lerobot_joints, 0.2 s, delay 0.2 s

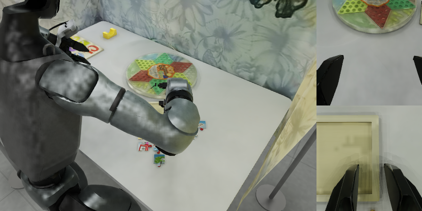R joints -45 -60 40 -9 62 50 6, 291 -144 22, 41 35 -84, 62 -78 -3, 27. L joints -4 37 33 -52 -10 76 -62, 233 186 125, 65 -48 -59, -59 -81 2, 81. Camera -156 -451 579, 55 46 -70, 64 -77 0
{"right_j1.pos": -44.6, "right_j2.pos": -60.0, "right_j3.pos": 40.3, "right_j4.pos": -8.8, "right_j5.pos": 62.4, "right_j6.pos": 49.7, "right_j7.pos": 5.5, "right_grip.pos": 33, "left_j1.pos": -4.1, "left_j2.pos": 37.3, "left_j3.pos": 32.8, "left_j4.pos": -51.9, "left_j5.pos": -10.4, "left_j6.pos": 76.4, "left_j7.pos": -61.6, "left_grip.pos": 99}

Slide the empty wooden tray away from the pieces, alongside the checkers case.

{"right_j1.pos": -46.1, "right_j2.pos": -58.3, "right_j3.pos": 41.1, "right_j4.pos": -6.0, "right_j5.pos": 60.0, "right_j6.pos": 47.9, "right_j7.pos": 6.5, "right_grip.pos": 32, "left_j1.pos": -2.8, "left_j2.pos": 38.9, "left_j3.pos": 33.9, "left_j4.pos": -51.5, "left_j5.pos": -16.3, "left_j6.pos": 75.1, "left_j7.pos": -57.0, "left_grip.pos": 100}
